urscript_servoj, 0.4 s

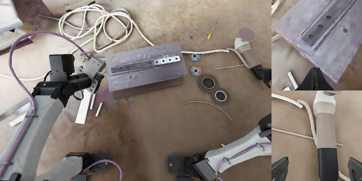R joints -52 136 116 -42 -41 -64, 431 -598 117, 73 12 -67, 32 -93 18, 75. L joints 0 80 59 -35 25 32, 354 160 178, 51 -43 -75, -63 -78 1, 0. Camera 108 -10 732, 32 4 -95, 2 -100 -3
servoj([-0.9080, 2.3747, 2.0315, -0.7335, -0.7104, -1.1248]) # right
rq_move(42) # right
servoj([0.0083, 1.4038, 1.0348, -0.6065, 0.4439, 0.5498]) # left
rq_move(255) # left

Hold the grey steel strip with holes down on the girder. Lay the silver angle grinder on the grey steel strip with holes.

servoj([-0.9241, 2.4733, 2.1549, -0.7977, -0.7677, -1.1600]) # right
rq_move(44) # right
servoj([-0.0043, 1.4236, 1.0182, -0.5582, 0.4863, 0.5803]) # left
